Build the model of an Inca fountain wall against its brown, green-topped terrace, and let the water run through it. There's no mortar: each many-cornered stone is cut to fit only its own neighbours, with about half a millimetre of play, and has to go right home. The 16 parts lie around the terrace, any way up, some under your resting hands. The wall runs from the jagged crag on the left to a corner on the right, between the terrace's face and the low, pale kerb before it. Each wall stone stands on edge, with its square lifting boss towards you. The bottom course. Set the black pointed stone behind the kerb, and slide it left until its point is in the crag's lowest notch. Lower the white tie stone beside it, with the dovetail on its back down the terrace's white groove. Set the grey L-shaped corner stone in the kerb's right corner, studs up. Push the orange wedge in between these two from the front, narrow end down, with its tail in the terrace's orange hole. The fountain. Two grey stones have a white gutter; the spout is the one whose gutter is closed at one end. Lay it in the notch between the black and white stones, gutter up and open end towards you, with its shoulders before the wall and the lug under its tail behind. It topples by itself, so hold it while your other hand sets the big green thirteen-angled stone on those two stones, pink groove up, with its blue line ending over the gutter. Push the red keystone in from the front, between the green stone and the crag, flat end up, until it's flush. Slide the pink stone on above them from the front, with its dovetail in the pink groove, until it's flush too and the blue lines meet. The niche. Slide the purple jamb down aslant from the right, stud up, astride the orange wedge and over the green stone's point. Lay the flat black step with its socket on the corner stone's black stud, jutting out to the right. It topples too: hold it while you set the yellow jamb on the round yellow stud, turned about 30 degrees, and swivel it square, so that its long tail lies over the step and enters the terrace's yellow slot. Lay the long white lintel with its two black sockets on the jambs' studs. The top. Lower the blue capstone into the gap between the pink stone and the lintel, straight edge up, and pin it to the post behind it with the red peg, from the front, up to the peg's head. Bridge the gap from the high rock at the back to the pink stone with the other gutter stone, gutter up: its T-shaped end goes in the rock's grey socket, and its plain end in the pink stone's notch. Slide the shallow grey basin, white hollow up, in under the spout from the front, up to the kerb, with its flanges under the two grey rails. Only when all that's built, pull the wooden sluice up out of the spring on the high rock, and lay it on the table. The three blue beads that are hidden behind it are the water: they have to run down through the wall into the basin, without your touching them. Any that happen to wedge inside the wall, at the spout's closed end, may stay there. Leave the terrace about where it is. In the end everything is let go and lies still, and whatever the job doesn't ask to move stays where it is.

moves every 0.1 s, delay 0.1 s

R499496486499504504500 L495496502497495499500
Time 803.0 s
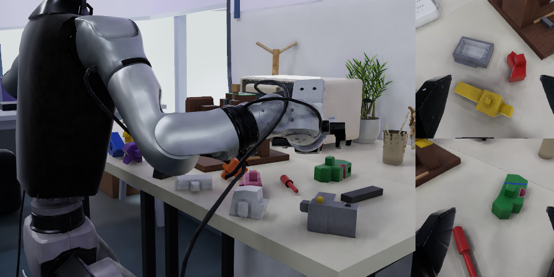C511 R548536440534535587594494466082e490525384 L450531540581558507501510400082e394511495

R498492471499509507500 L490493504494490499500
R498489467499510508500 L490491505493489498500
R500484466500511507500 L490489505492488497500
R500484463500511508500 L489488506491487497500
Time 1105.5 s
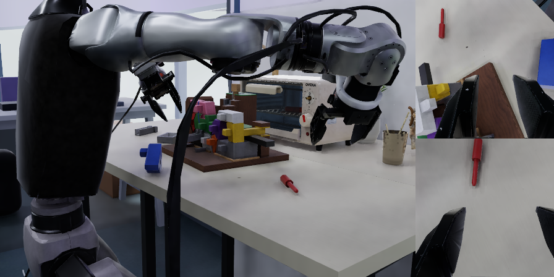C511 R550532419488580559598501519063e509493392 L483529473548569446416554494031e418486511

L513485507502499477500
L511485506502500477500
L510485507503499478500
L509485507503499478500
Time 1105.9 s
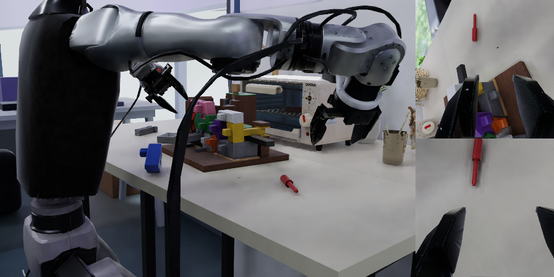C511 R550532419488580559598501519063e509493392 L488523475567552448437577496031e415485510

L506485508504499478500
L503486508504500478500
L500488509505499478500e489500496
L497489508506500478500
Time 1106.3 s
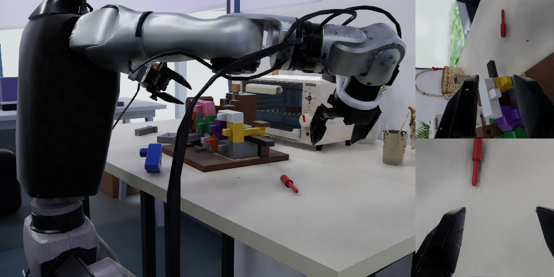C511 R550532419488580559598501519063e509493392 L490518477579535450459591498031e412485509

L494490508508500477500
L492489506509502477500
L485498505509503479500
L481503506510503481500
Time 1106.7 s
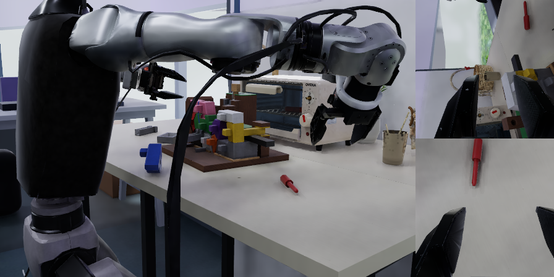C511 R550532419488580559598501519063e509493392 L488515479585519451482598506031e409484507

L472513505513504483500
L467519503514505484500
L476517502510504490500
L477519501509504495500
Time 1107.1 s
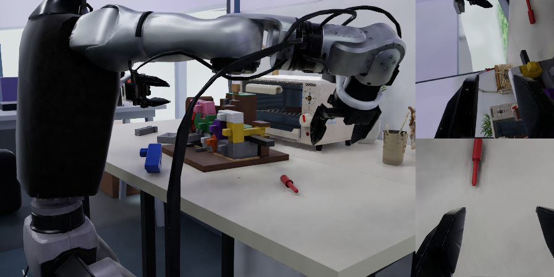C511 R550532419488580559598501519063e509493392 L479518480585507448503598520031e407483506

L474525502510504499500
L467532501511504500500
L467533501511505503500
L467533501510505506500
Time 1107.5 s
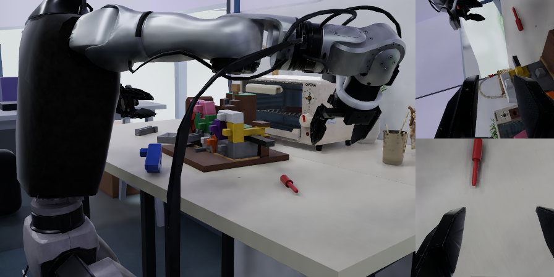C511 R550532419488580559598501519063e509493392 L471526480583510445509595530031e406484506

L470531500508505508500
L475526501506503508500
L482523499503502507500
L487522498502501506500
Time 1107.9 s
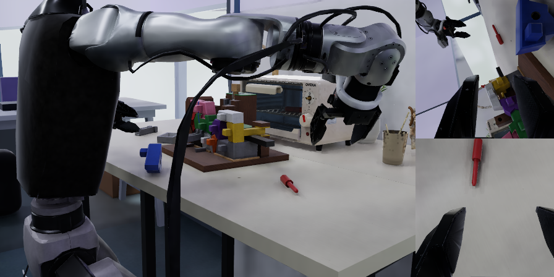C511 R550532419488580559598501519063e509493392 L462535479578521441506592539031e405485506

L489522497501500506500
L490520498502499506500
L491517498501499506500
L492515499501500505500
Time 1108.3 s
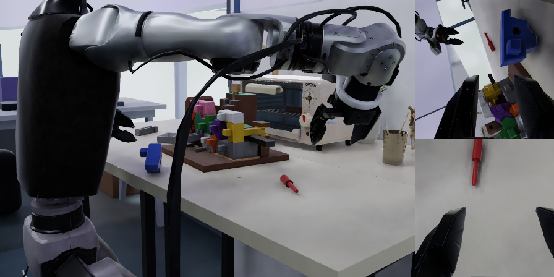C511 R550532419488580559598501519063e509493392 L461540478577524441503591541031e405488506

L492514499500500505500
L491514499500500505500
L490514498500499506500
L491511498500499505500
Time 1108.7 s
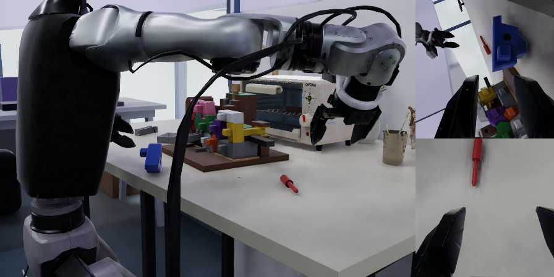C511 R550532419488580559598501519063e509493392 L460543478576526440502591542031e405489506

L492508499500499504500
L494506500500499503500
L494506500500499503500
L494505500499499504500
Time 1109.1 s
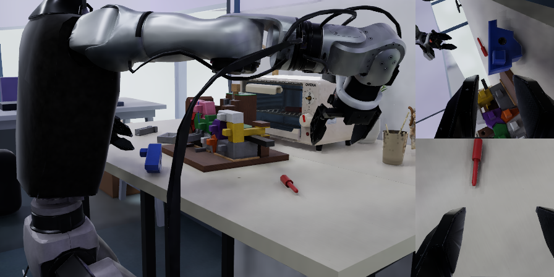C511 R550532419488580559598501519063e509493392 L460544478576527440501591542031e405490506

L493505500499499504500
L494504500499499503500
L497503500
hold
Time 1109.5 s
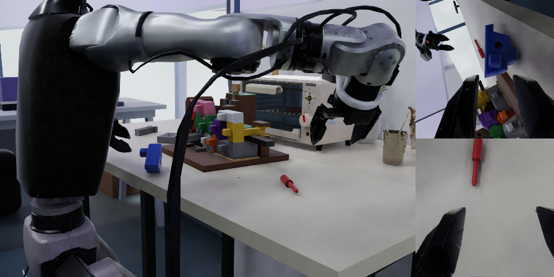C511 R550532419488580559598501519063e509493392 L458545477575529441498591542031e405490506

hold
hold
L508503495500504500500
L514505491501507500500
L514505491501508500500
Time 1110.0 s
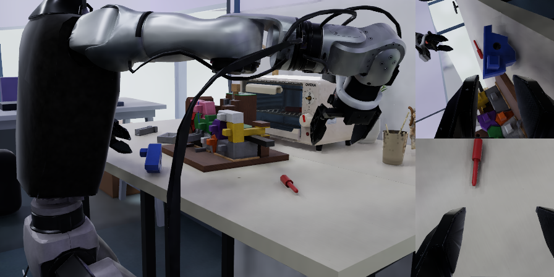C511 R550532419488580559598501519063e509493392 L461546476574528439499591542031e406491507

L510504492501505501500
L509504492
L510503491
L509501492
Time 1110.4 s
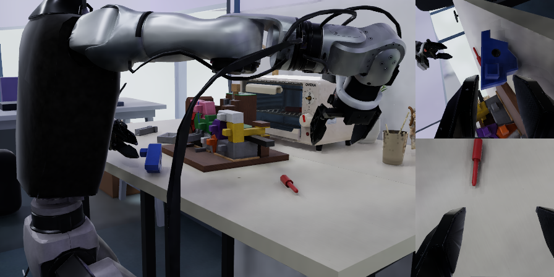C511 R550532419488580559598501519063e509493392 L464548474571530436499591542031e407494508

L506499495
L506499495
L507499494
L509500492
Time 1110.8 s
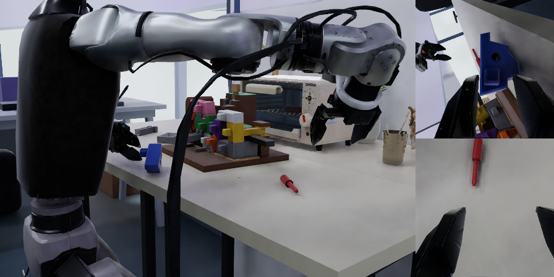C511 R550532419488580559598501519063e509493392 L465549472571531436499590543031e408496508

L507499494
L506498495
L504497497
L504497497
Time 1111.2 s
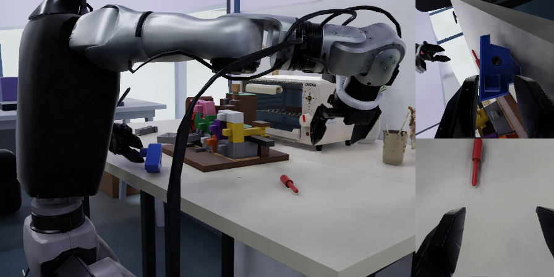C511 R550532419488580559598501519063e509493392 L466549471570531436499590543031e409497508

L503497498
L503497498
L503497499
L503497499
L502497499499501498475
L501498499499500499475
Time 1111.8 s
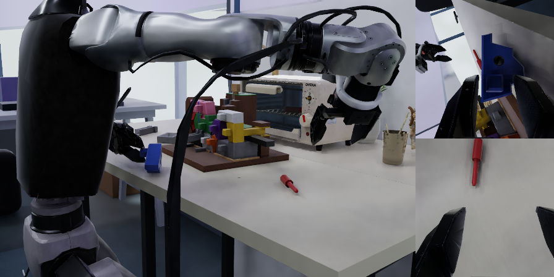C511 R550532419488580559598501519063e509493392 L467549471571530436500590543025e409498508

L500499499500500499487
L500500500500500500493
L500500500500500500493
L500500500500500500493
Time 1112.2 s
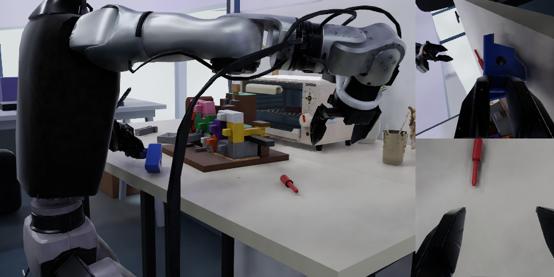C511 R550532419488580559598501519063e509493392 L467549470571529436500591542014e409498508

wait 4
L500494500
L500488500
L506472506495494498490
L514459511489488497490
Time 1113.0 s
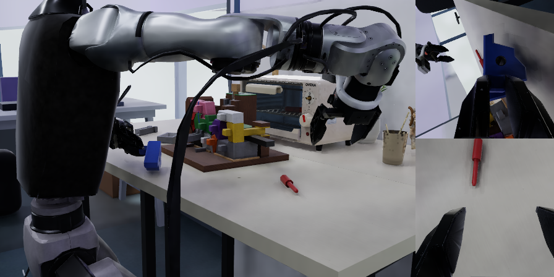C511 R550532419488580559598501519063e509493392 L467546471571530436501590543014e408495508

L526452522485484496490
L535452529484483495490
L535462531485485496490
L532471531487487497490
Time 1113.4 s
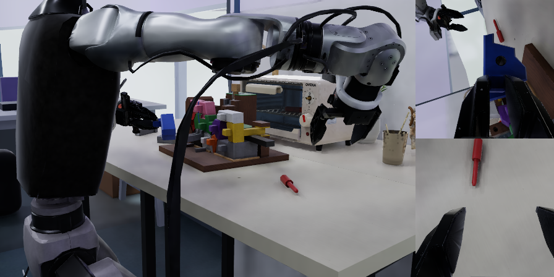C511 R550532419488580559598501519063e509493392 L477530479583517446499596528014e408489508

L530476530489488498490
L521483522493492499490
L522486523493491499490
L524488524492491498490
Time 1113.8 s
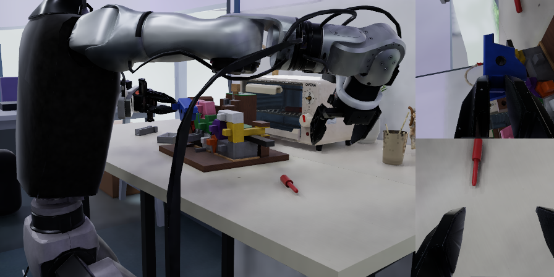C511 R550532419488580559598501519063e509493392 L484525486588511453498598519014e410489509

L527487526492490497490
L523489524494491497490
L515491516496494498490
L513494514496494498490
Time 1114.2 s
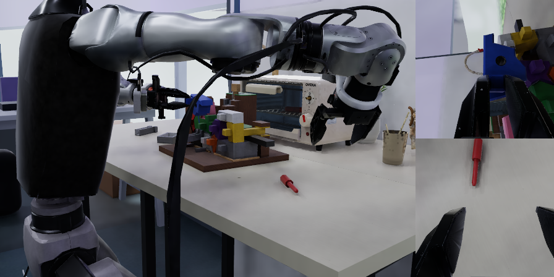C511 R550532419488580559598501519063e509493392 L491523493592506460498599511014e413492510

L513495513496494498490
L514496513495493497490
L512496512496493497490e503511500
L511495511497494497490
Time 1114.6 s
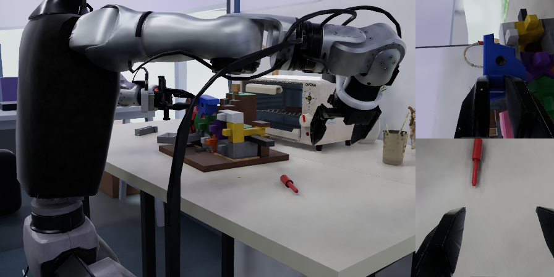C511 R550532419488580559598501519063e509493392 L495523495593504465498600505014e415495510

L510494511497495497490
L511492511498495496490
L510494510497495497490
L509494509498496497490
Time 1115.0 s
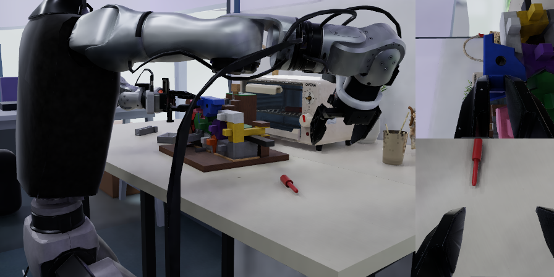C511 R550532419488580559598501519063e509493392 L497524497595502469498600502014e415498510

L506493507499497498490
L504493505
L503492505
L503492504
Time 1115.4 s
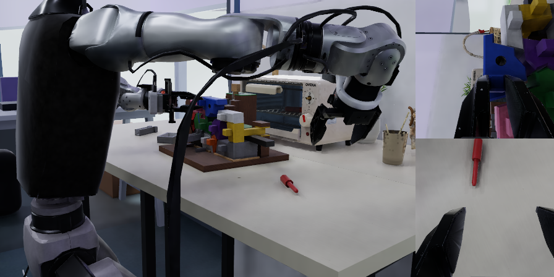C511 R550532419488580559598501519063e509493392 L498524499596502471498600500014e416499510

L503492504
L502494504
L501497503
L501499501
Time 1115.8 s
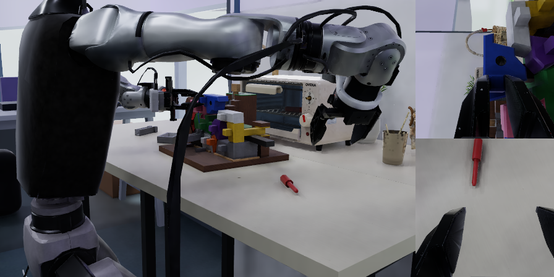C511 R550532419488580559598501519063e509493392 L499523499596500472500600500014e416499510

hold
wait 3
L501502500
L502504500
L502505501500501499490
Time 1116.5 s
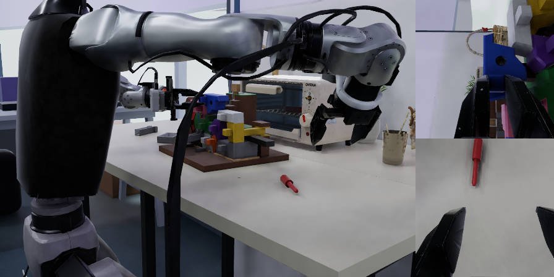C511 R550532419488580559598501519063e509493392 L499523500596500472500600500014e416499510

L502506501
L501507500
L500508499
L499508500
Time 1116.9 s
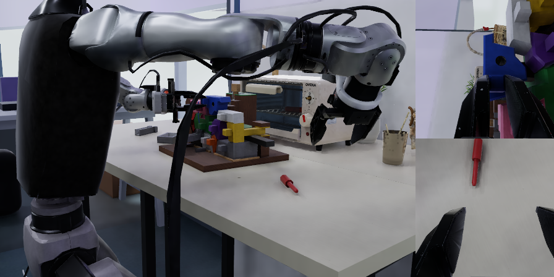C511 R550532419488580559598501519063e509493392 L500524500596498472502600499014e417501510

L499508500
L499508500
L499509500
L499509501
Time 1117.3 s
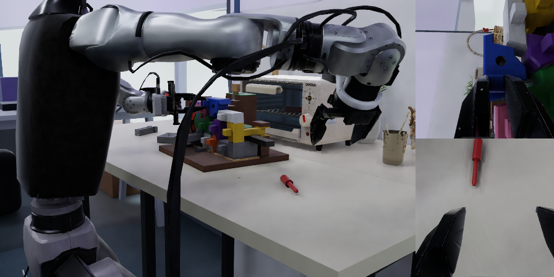C511 R550532419488580559598501519063e509493392 L500525500596497471502600499014e418502510

L499510501502499502490
L499510501
L499510502
L499508501
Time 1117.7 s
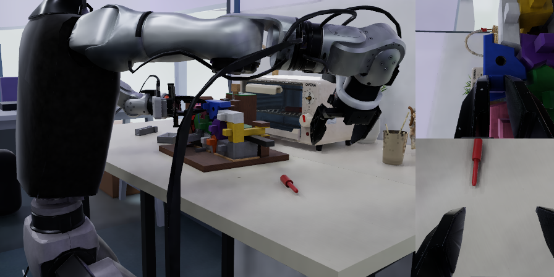C511 R550532419488580559598501519063e509493392 L500526500596498472502600499014e418502510

L499506501
L499506500
L499506500
L499506500
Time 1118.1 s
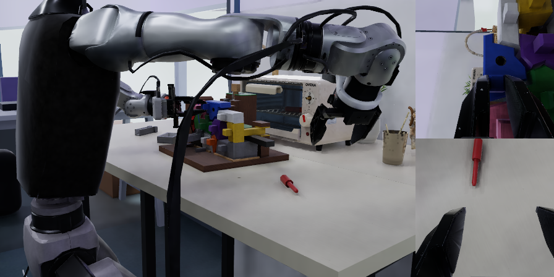C511 R550532419488580559598501519063e509493392 L500527500596498472502600499014e418503510

L499505500
L499503500
hold
L499502501
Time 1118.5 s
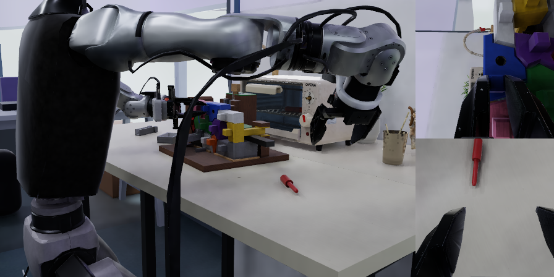C511 R550532419488580559598501519063e509493391 L500528500596499472501600500014e418503510

hold
R494504507506501501500 L500501500
R488508513512503501500 L500499499
R483513523517504502468 L500499499500500500521
R483515530520504501468 L500500500500500500521
R483518534521504501480 L500499499500501499516
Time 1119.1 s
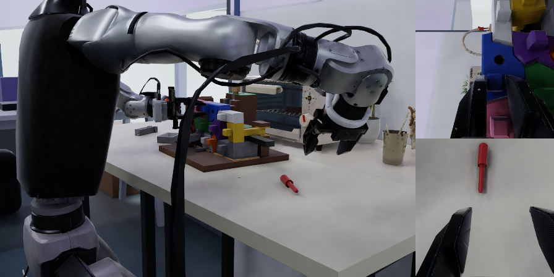C511 R546538422488573568599502515044e506495385 L500528500596500473500600501024e418503510

R485517532521505500500 L500497498
R492507523515503499500 L500496498
R492509524514503499500 L497496499
R492514526513503499500 L493497501
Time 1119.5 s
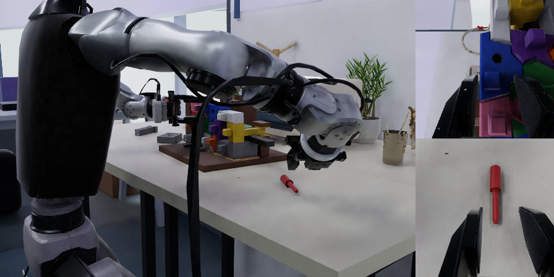C511 R540545430490559580599502511032e504500383 L500529501596500472501600501033e418503510

R494512519510503499500 L479498505
R499502511506501498500 L467500508
R503496502502501498500 L473499506
R502497501 L479491511495499500500
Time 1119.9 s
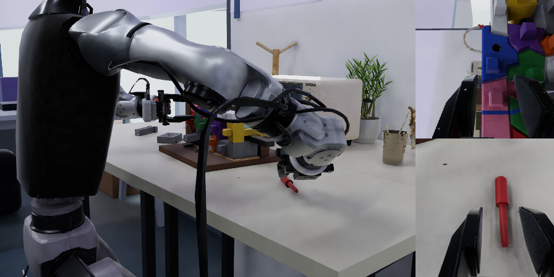C511 R537549436491551585600501510032e503504383 L492528503596500473501600502033e414499510

R502497501 L481484519491496500500
R503497500 L483484521491495501500
R502497500 L484483525488493500500
R502498499 L483482529486492500500
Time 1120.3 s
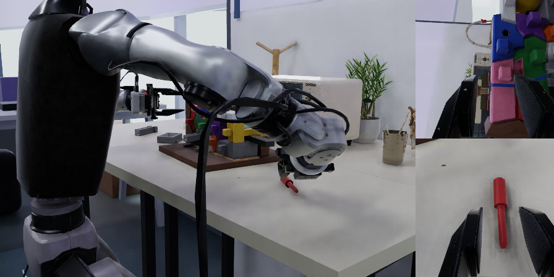C511 R538549436492551586600500509032e503504383 L486524508597499475500600495033e411494509

L485485528488492500500
L484485529487492500500
L482485532486491500500
L482485532487491501500
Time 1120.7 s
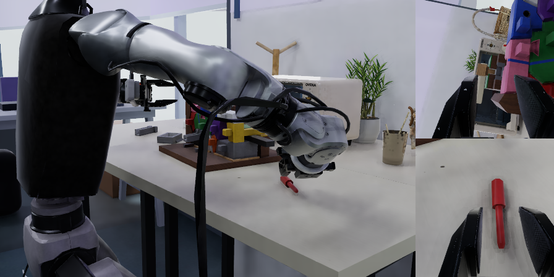C511 R538548436492551586600500509032e503504383 L481519516598496483500598481033e409491508

L483486530487492501500
L484488528488492501500
L485489527489492500500
L489491521492494500500
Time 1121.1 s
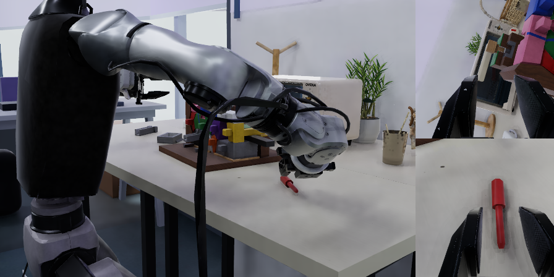C511 R538548436492551586600500509032e503504383 L475515527600496492501594465033e409490508

L490494518494495500500
L491496516495495500500
L492497515495495500500
L493497513496496500500
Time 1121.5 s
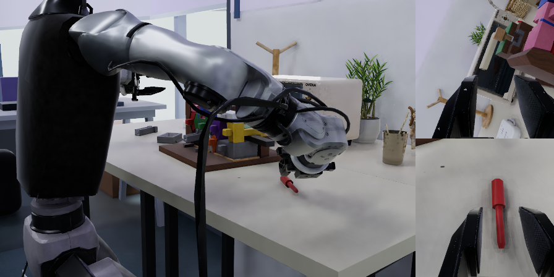C511 R538548436492551586600500509032e503504383 L473514531600496496502592460033e409490508

L494498512496497500500
L494497512496497500500
L493497512496496500500
L493496511497496500500
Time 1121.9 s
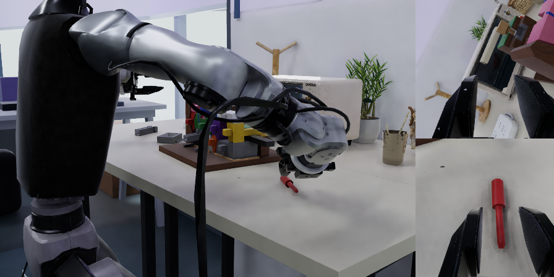C511 R538548436492551586600500509032e503504383 L472514534600497499502590456033e409491508

L495497508498497500500
L497498506
L498498505
L498499504
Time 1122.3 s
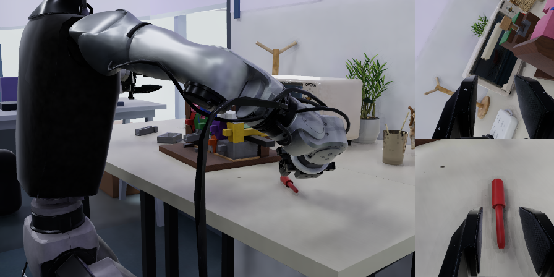C511 R538548436492551586600500509032e503504383 L471513535600497500502589454033e409492508

L498499504
L498499504
L498499504
L499499502
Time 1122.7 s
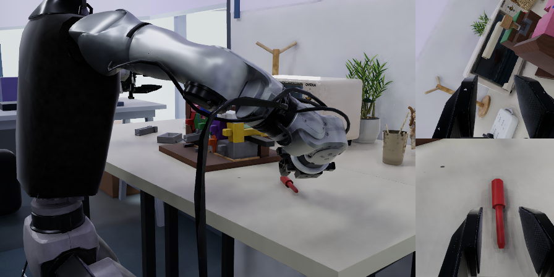C511 R538548436492551586600500509032e503504383 L470513536600497501503589454033e409492508

hold
hold
hold
R499506508
R499511514
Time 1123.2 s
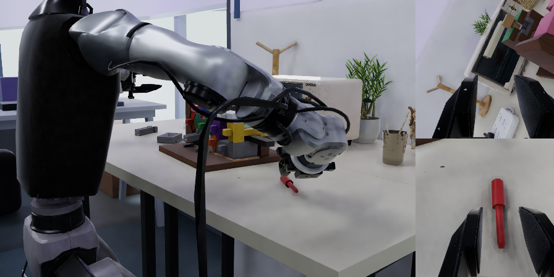C511 R538549436492550586600500509032e504504384 L470513536600497501504588454033e409492508

R499512514
R499511513
R499509511
R498509512
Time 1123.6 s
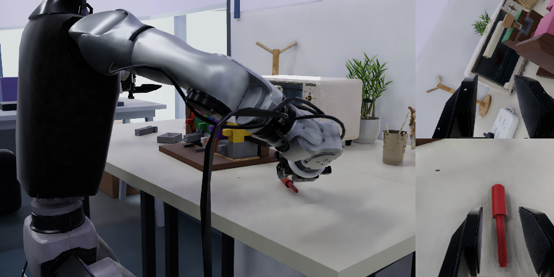C511 R538551440493550586600500509032e504506386 L470513536600497502504588454033e409492508

R498508509
R498506507
R498505507
R498506508
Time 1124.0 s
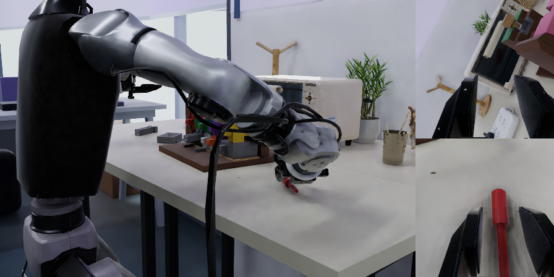C511 R538553443493550586600500508032e505508388 L470513536600497502503589454033e409492508

R497507509
R498506507
R498504505
R498503504
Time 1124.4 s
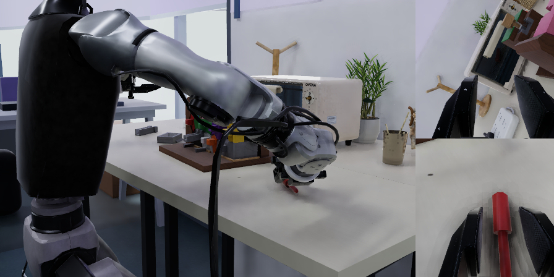C511 R538554445493550586600500508032e505509389 L470513536600497502503589454033e409492508

R498502503
R498502503
R498502503
R498502503
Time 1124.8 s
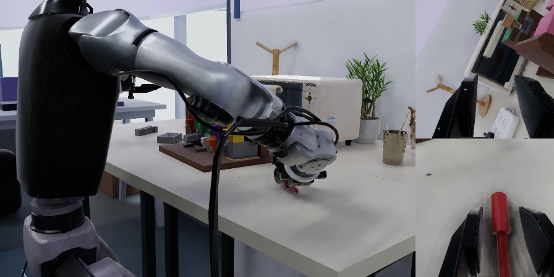C511 R538555445493550586600500508032e505509389 L470513536600497502503589454033e409492508

R499502502
R499501501500499500474
R499500501500499500474
R499500500500499500486
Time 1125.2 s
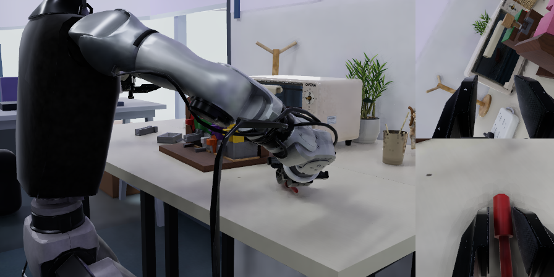C511 R538555446492551586600500509014e505509389 L470513536600497502503589454033e409492508

R500500500500500500493
R500500500500500500493
R500500500501500500493
hold
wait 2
